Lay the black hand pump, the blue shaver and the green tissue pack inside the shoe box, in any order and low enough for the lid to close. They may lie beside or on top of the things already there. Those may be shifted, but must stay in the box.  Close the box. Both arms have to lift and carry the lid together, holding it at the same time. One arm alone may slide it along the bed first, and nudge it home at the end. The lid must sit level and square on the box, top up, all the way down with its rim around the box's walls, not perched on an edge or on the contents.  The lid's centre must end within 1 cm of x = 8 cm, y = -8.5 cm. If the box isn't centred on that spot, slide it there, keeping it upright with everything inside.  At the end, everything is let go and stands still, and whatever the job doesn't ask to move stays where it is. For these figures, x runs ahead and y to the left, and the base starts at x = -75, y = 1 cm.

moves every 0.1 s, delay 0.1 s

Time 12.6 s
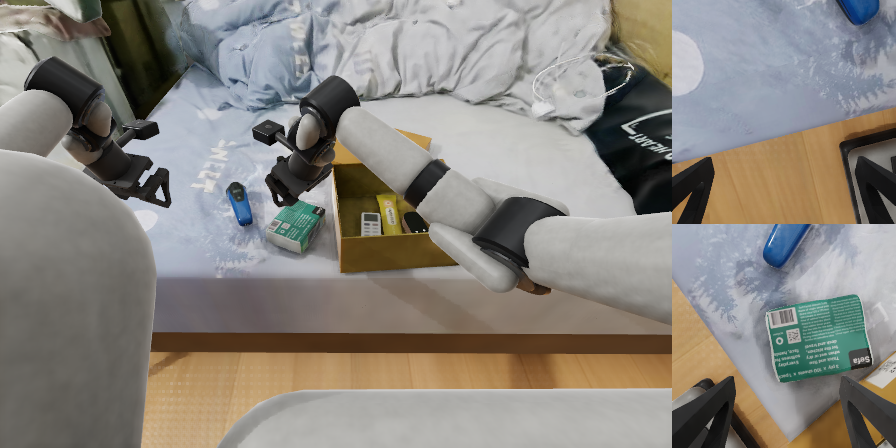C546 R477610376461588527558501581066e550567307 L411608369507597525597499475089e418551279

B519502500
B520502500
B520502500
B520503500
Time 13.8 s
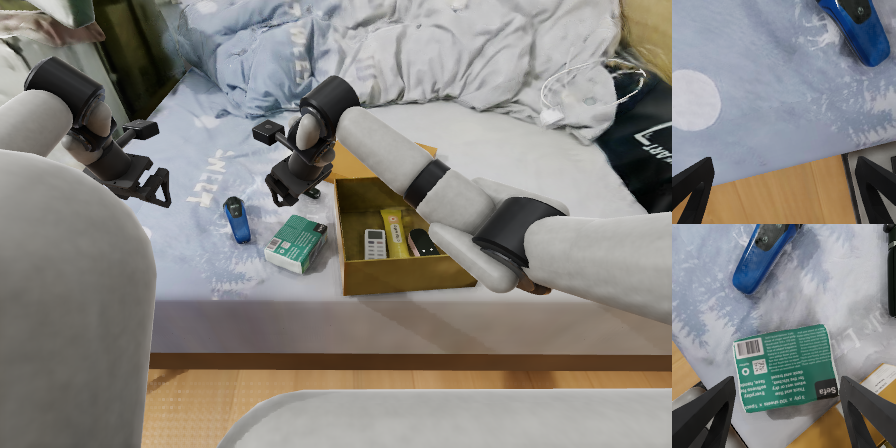C546 R475610371461588527558501581066e549566302 L409607363507597525597499475089e417550274

B520503500
B519503500
B519503500
B519502500
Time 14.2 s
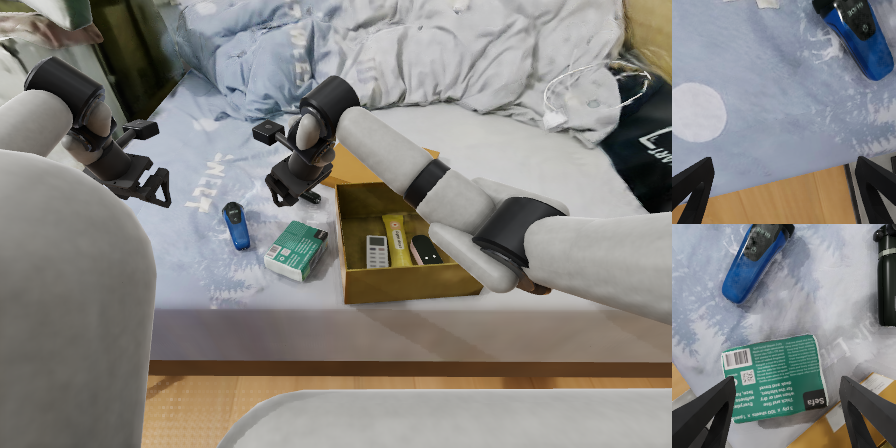C546 R476611376462588527559501581066e548567306 L410609370508597525597499474089e416551280

B519502500
B520502500
B520503500
B520503500
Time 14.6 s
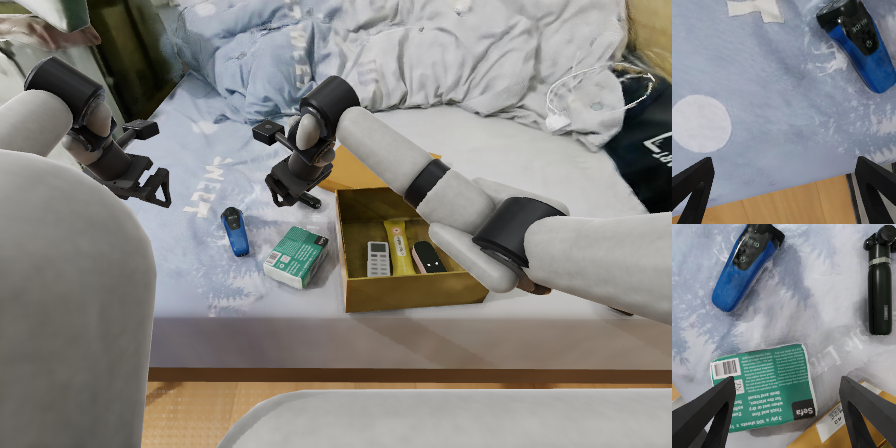C546 R477610377462588527559501581066e549566307 L411608370508597525597499474089e417550280

B520503500
B519503500
B519503499
B519502500
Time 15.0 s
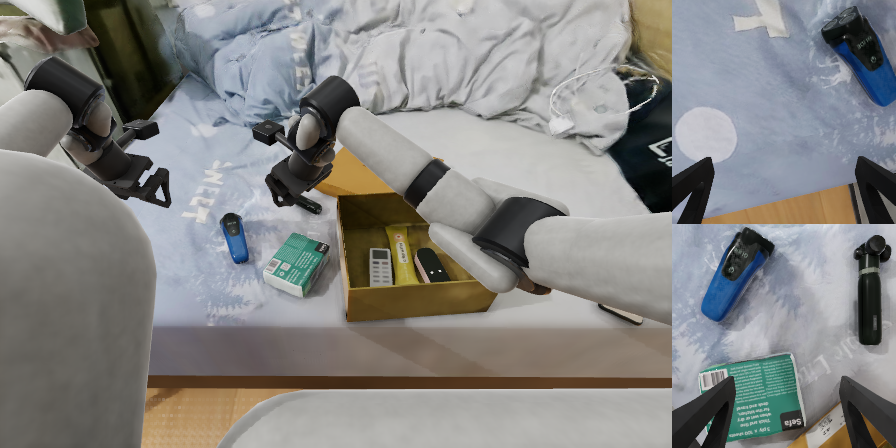C546 R472612377461588527558501581066e546568308 L406610370507597525597499475089e414552280

B520502500
B520502500
B520503500
B520503500
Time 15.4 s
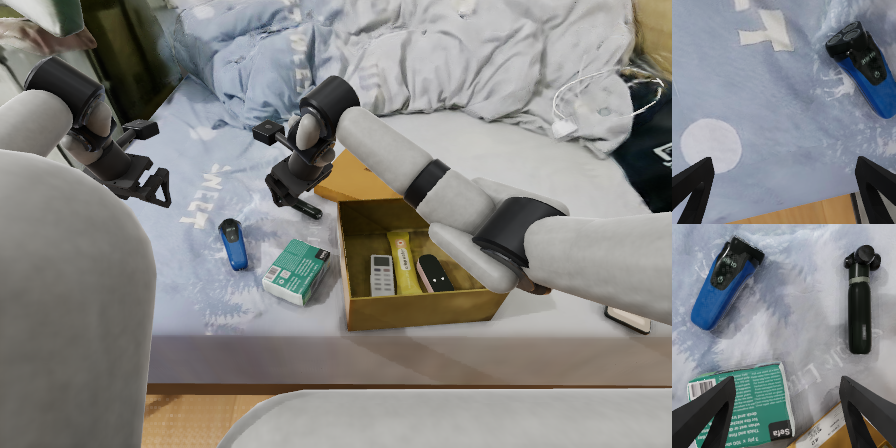C545 R474608374462588527559501581066e547564304 L408605367507597525597499475089e415548277

B519503500
B519503500
B519502500
B519502500
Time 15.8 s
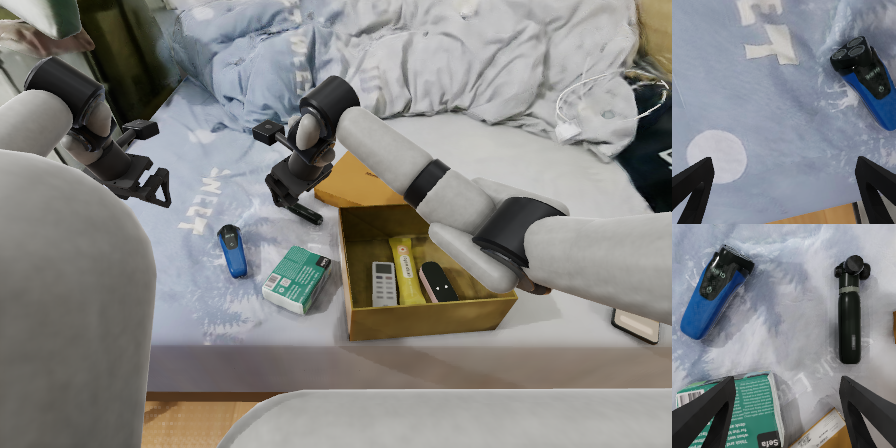C546 R476611376462588527559501581066e548567306 L410609369508597525597499474089e416551279

B520502500
B520503499
B520503500
B520503500
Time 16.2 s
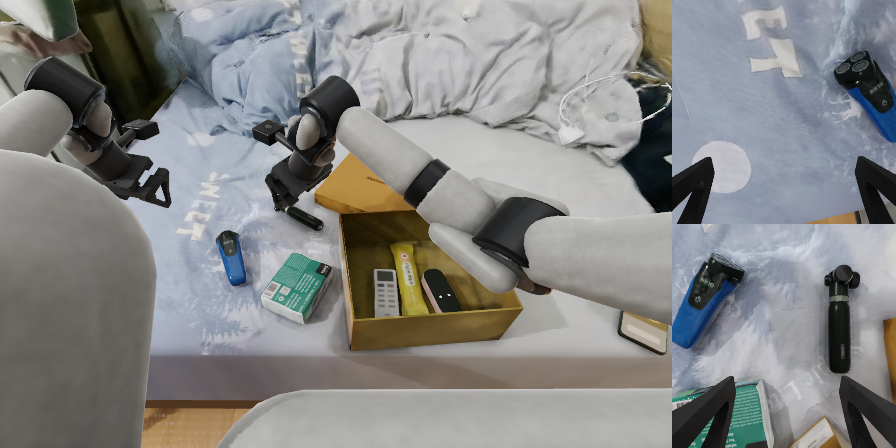C546 R476611375462588527559501581066e548567306 L409608369507597525597499474089e416551279

B519503500
B519503500
B519503500
B519502500
